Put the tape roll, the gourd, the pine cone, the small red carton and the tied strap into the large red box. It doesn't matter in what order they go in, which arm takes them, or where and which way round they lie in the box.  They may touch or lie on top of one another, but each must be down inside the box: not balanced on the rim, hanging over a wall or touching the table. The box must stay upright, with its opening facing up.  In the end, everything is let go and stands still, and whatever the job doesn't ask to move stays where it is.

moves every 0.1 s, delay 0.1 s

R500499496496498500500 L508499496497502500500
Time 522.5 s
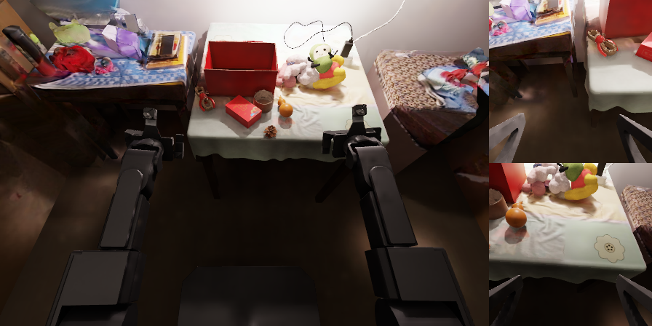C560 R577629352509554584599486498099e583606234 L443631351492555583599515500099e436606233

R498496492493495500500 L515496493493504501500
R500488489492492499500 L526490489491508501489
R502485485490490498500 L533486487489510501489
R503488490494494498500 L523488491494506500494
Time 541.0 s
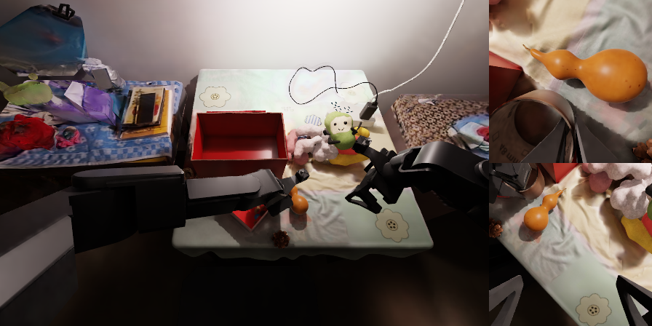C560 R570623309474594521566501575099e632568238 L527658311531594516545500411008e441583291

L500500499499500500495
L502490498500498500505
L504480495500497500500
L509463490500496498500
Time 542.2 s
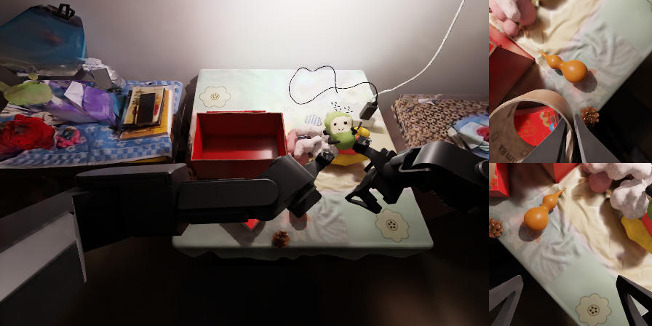C560 R570623309474594521566501575099e632568238 L530621305525595520565499424008e442581293

L477483533502493499500e479473518
L477493527503496501500
L482496518501497500500
L487496514
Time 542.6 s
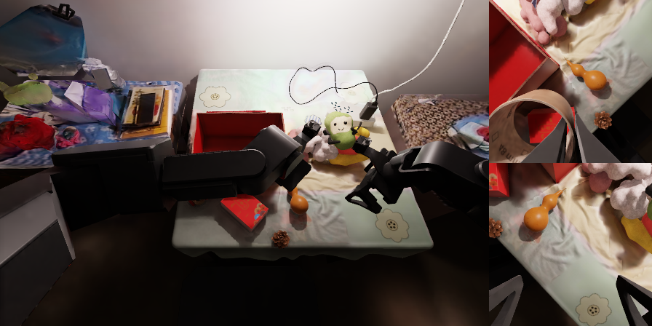C560 R570623309474594521566501575099e632568238 L524617313525594523570499428008e437574298

L488495516501497500500e491483510
L489494516501497500500e492480512
L487493518504498502500
L488496514502497501500
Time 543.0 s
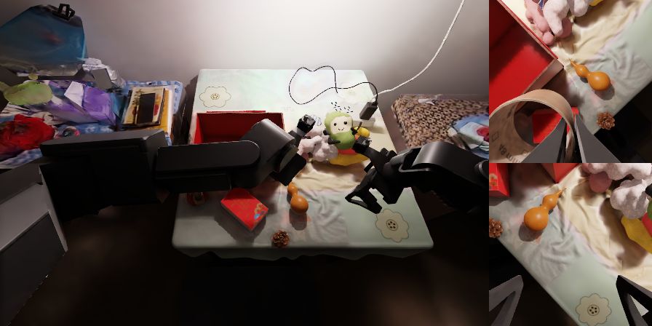C560 R570623309474594521566501575099e632568238 L523616316525594523571498429008e435571300

L489499510
L488498512e492487506
L488497513e492485508
L489496513502498502500
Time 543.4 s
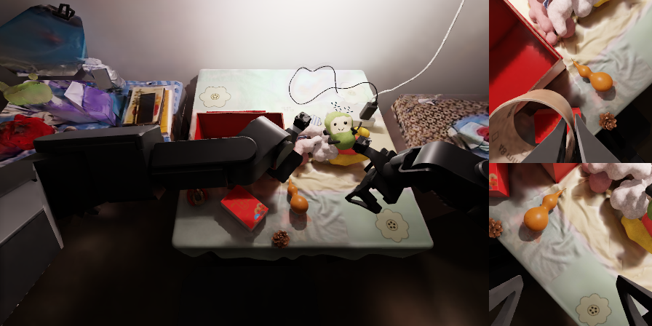C560 R570623309474594521566501575099e632568238 L521616318525594523571498430008e434569301

L492497509
L494499505
L494499505
L494499505
L494499505
L494499505
L495499505
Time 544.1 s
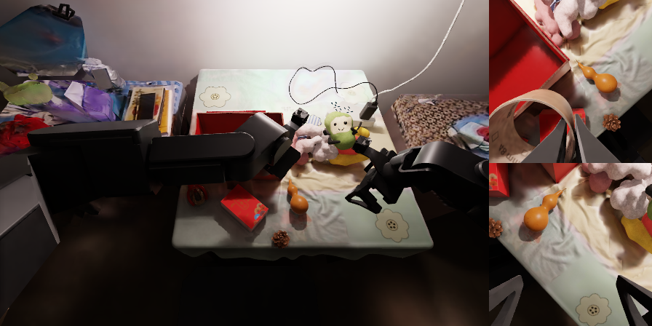C560 R570623309474594521566501575099e632568238 L520616319525594524572499431008e433567302

L496499504
L498499502
L499500501
L499500502
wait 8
L492500510500496500500
L486500521500492500500
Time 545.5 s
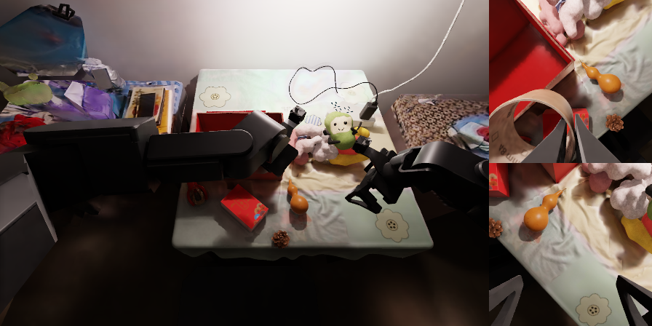C560 R570623309474594521566501575099e632568238 L518616321523594524573499432008e432566302

L479501531501489500500
L478499536501488499500
L479499534500488499500
L479499535501488500500
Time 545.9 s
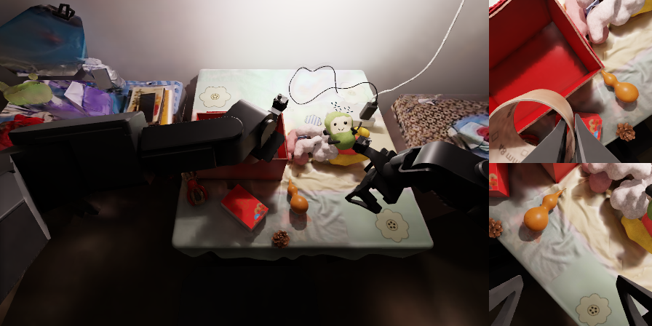C560 R570623309474594521566501575099e632568238 L510617332519594527582499443008e429565301

L479499535501488500500
L479499535501488499500
L484499525501491499500
L484500524500491500500
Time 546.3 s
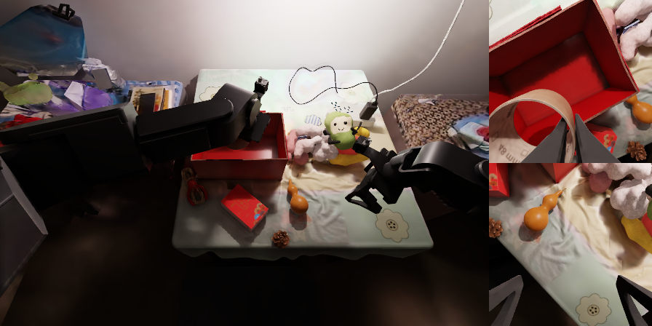C560 R570623309474594521566501575099e632568238 L502617344515594530590500456008e426564301

L484500528500491500500
L480499536501489500500
L486497526501491499500
L488508519500492499500
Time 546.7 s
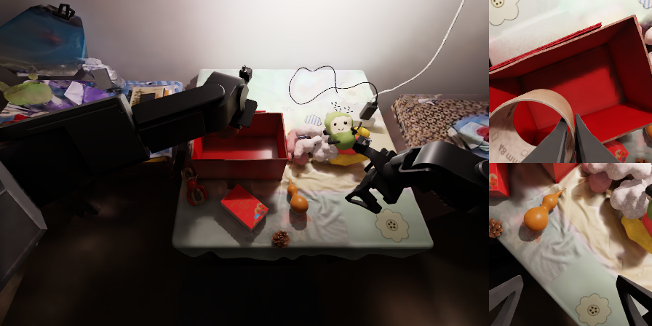C560 R570623309474594521566501575099e632568238 L495618355510594532595501467008e426562302

L489519518500492499500
L485525519499491499500
L493533505498495499500
L502541491
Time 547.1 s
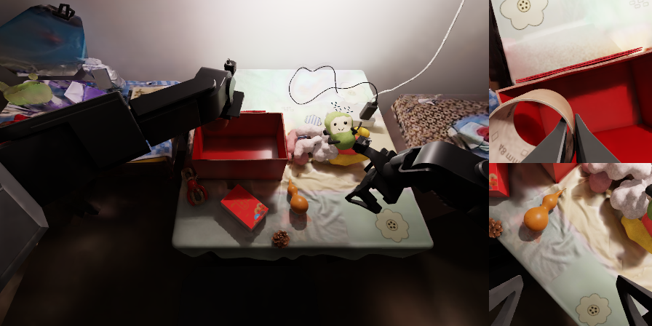C560 R570623309474594521566501575099e632568238 L488622363507593535597501477008e426563301

L507546484
L508533486
L506530489
L507532491
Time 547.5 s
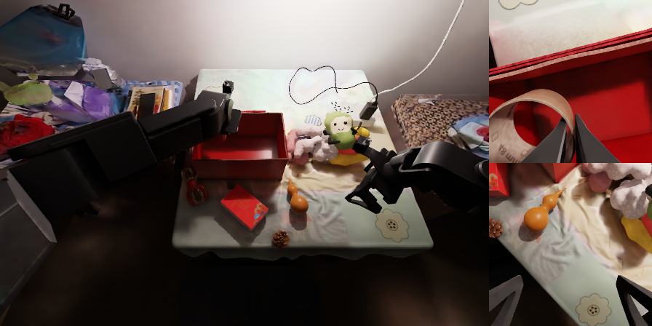C560 R570623309474594521566501575099e632568238 L486635360507594534597501477008e427569298

L507538487
L507531485497500499500
L507523488
L508519493
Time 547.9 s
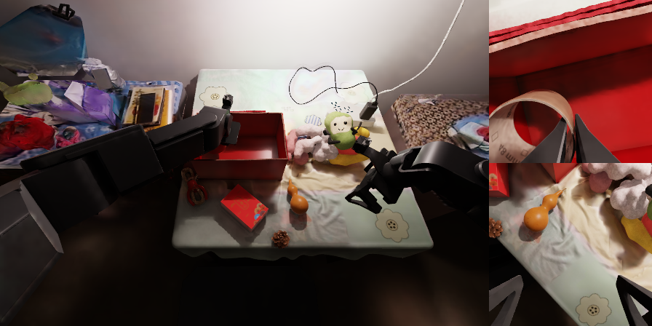C560 R570623309474594521566501575099e632568238 L485646358507594535597502477008e429574295

L509519492
L509520488
L509517489e508514491
L509514491e508512492
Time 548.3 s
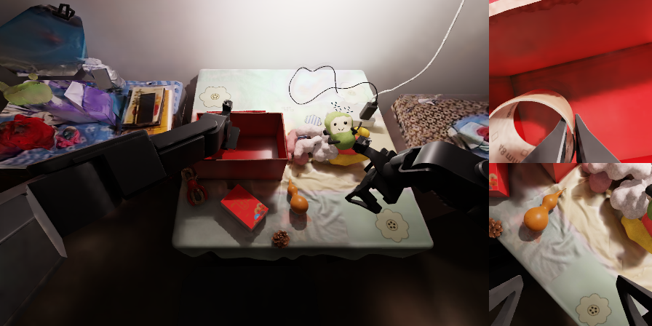C560 R570623309474594521566501575099e632568238 L485651358507594535597502477008e430576294

L510513492
L510512492
L510512492
L510512492
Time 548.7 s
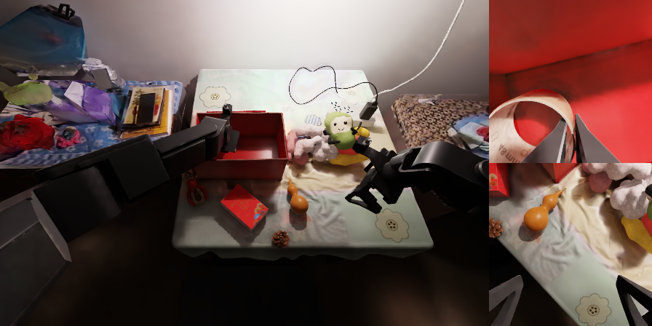C560 R570623309474594521566501575099e632568238 L485653357506593535597502477008e431577293

L510509492498500498522
L510506492498500498522
L510504493499500498515
L511505493
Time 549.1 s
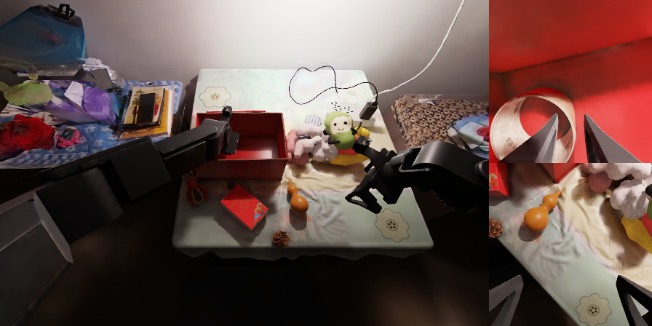C560 R570623309474594521566501575099e632568238 L484655357506594534597502477028e432578293

L511505493
L511505492
L511505492
L511505492
L511505493
L511505493
L509504494
L506502496
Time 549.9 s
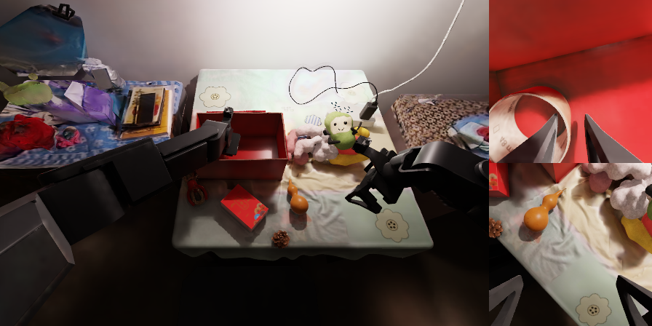C560 R570623309474594521566501575099e632568238 L486656356507594534597501477028e432578292

L506502496
L506502496
L506502496
L506502496
L506502496
L505501498
L503500499
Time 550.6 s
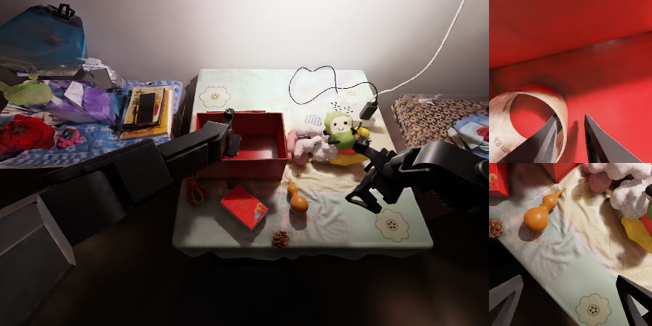C560 R570623309474594521566501575099e632568238 L487656355508594533597500477028e433579292

hold
L502500500
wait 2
L502500500
L502500500
L502500499
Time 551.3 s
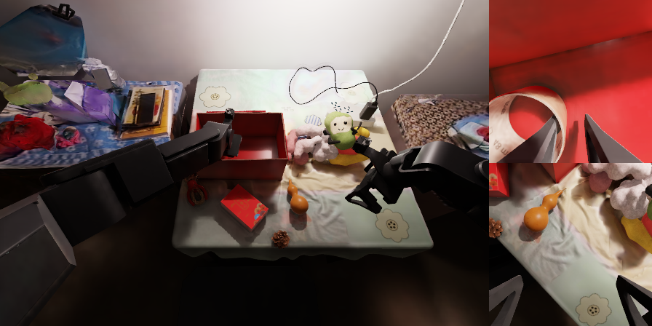C560 R570623309474594521566501575099e632568238 L487656355508594534597500477028e433579292

hold
hold
L501490502
L501479504
L501466510
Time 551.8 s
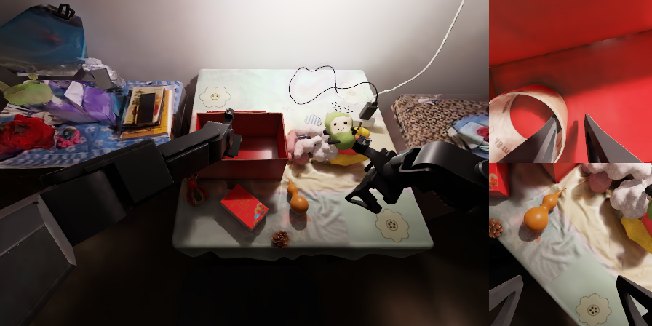C560 R570623309474594521566501575099e632568238 L488655354508595531597499478028e432578293

L499457515
L493457519503500501500
R491503499 L492458517503500500500
R483506499 L494459512
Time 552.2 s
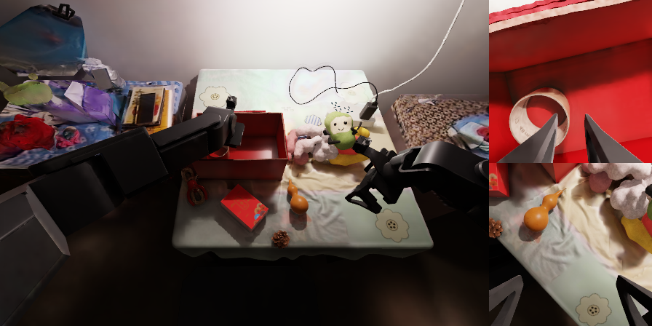C560 R570623309475594522566500575099e631570239 L489642357509595530597498477029e429574295

R477507499 L492457511503500500500
R465510497 L486459505505496499509e480491498
R462511499 L482462496505494498509e475497491
R456510499 L481468486503494497506
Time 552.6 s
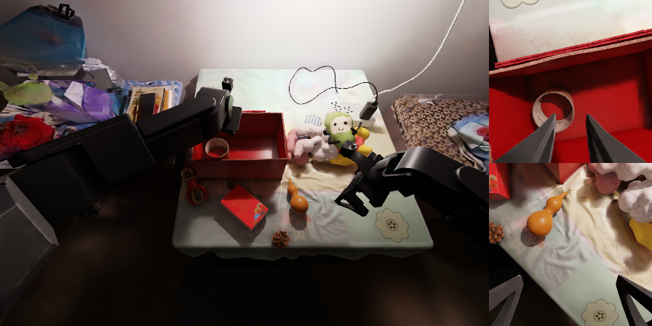C560 R563628308476595521567500575099e627575240 L486629358508594534598499481034e425571296

R456509500501499502500 L479484477503494498511
R458509500 L479492473503493497510
R458510500e476520515 L478496469503492497506
R470507501e484511513 L484496479502495498500
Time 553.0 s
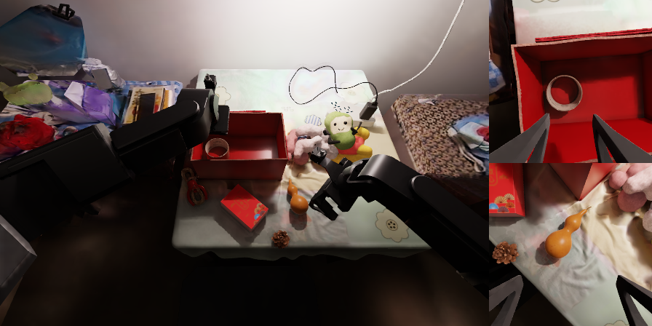C560 R543633301475594521566501575099e614586237 L474624342507592538600495495046e412573283

R473508501 L485495480503496498510
R470511502501501500500 L481493479504493498510
R457513499 L476497470503493498506
R467509498 L482499478502495499500
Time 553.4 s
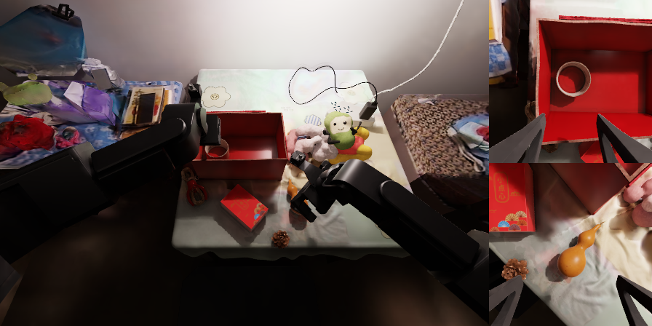C560 R532637301475594523567500575099e607591241 L469623334506591541600492504055e407576276

R472509500e481510513 L484496480503495499510
R472511503e478510514 L481493480504493499510
R463513502 L476496471503493498506
R467508499 L482498479502495499500e486508474
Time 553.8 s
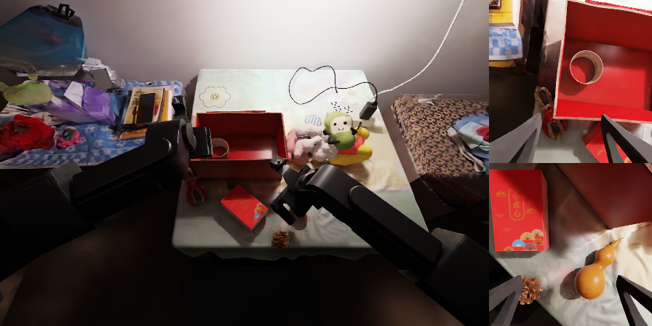C560 R523641301476594522567500574099e599595244 L464623326504590544599490512064e402579269

R470509499499500500500 L484496480503495499508e489509475
R471510503 L483495479503493498508
R466512501 L483496475503494499505
R472506500 L485497485502497500500
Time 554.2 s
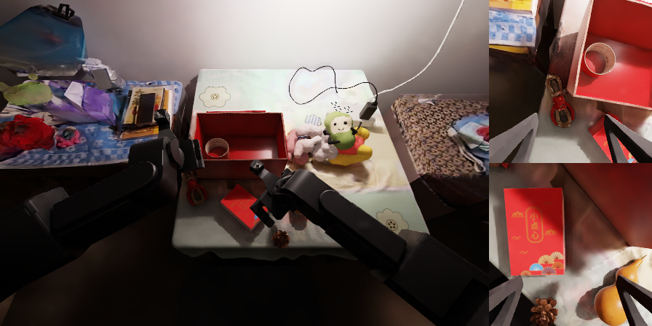C560 R513644306476595521567501574099e592599251 L460622323501588548597487521071e402582265

R482506501 L488496489502498500506
R484506503e489501510 L487495490503496500506e495506480
R483506502e488501510 L487497487502496500500e496507478
R481502502 L491501487500497499500
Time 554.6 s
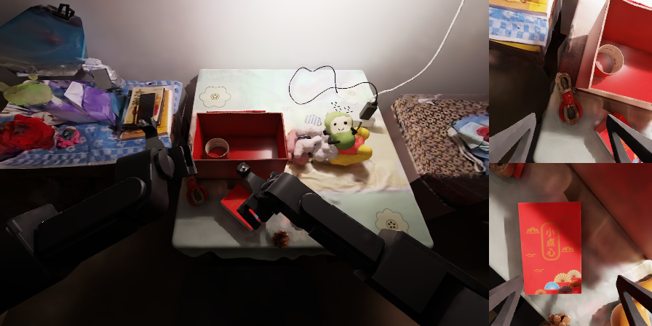C560 R509647306476595521568500574099e587601253 L457620320499586551596486525076e400583259

R485502502 L494498492
R488502502 L493496495501499500500
R489502502 L491497495501498501500e498504487
R489501503 L491497494502498501500e499506484
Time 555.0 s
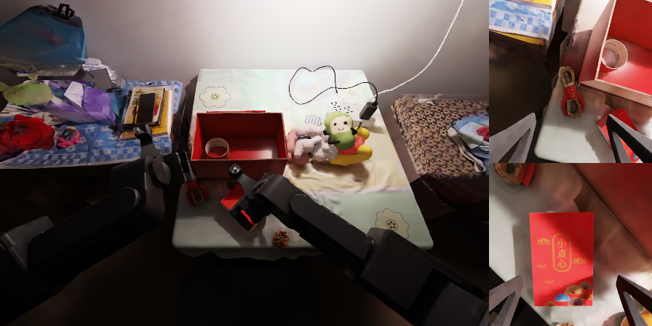C560 R504648305476595521567501574099e583602254 L454620316498586551595486527076e399585253

R489501502 L494500492
R489501503501500500500 L499500493500499499500
R491500502 L498497498
R494499502 L499497500e501502496
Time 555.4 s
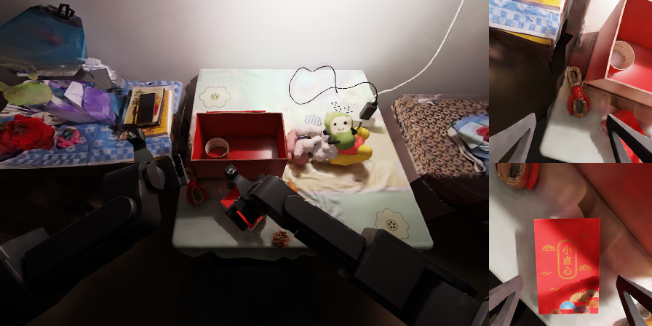C560 R502649305476595521567501574099e581602255 L453621314497586551595486529076e399586250

R497498503 L499497500e501502496
R497498503
R497499503
R497498503
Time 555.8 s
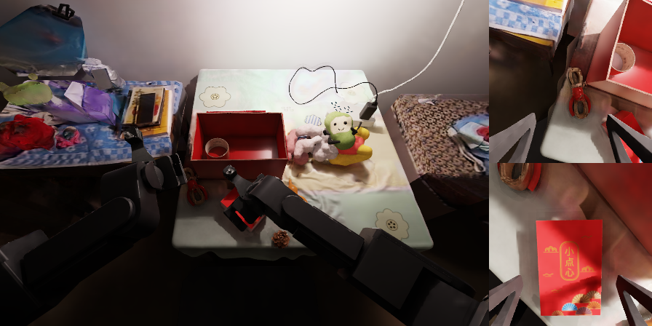C560 R501649305476595521567501574099e581603255 L452620314497585552594486530076e399587249

R497498503
R497498503
R497498503
R497498503
R497499502
R497500501
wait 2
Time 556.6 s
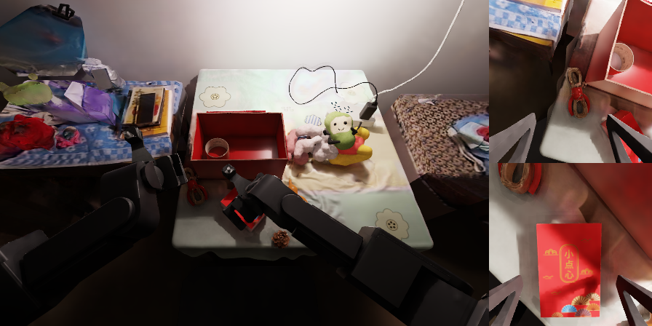C560 R501649306476595522567500574099e580602255 L452620314497585552594485530076e399587249

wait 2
R499508500501499501500
R499517500501497501500
R501525498
R501527499
R500522500
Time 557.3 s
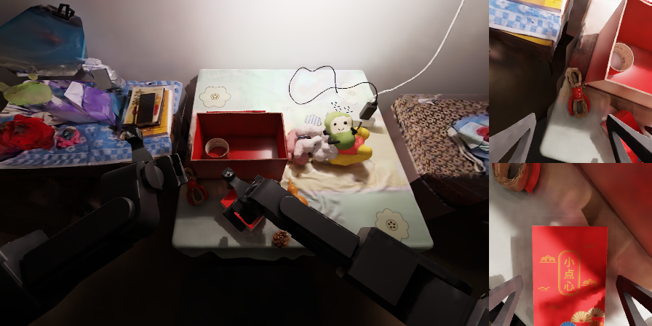C560 R500656307474594523566500575099e580603256 L452620314497585552594485530076e399587249

R499517500
R500509500499500499495
R501504500499500499495
R500500500500500500490
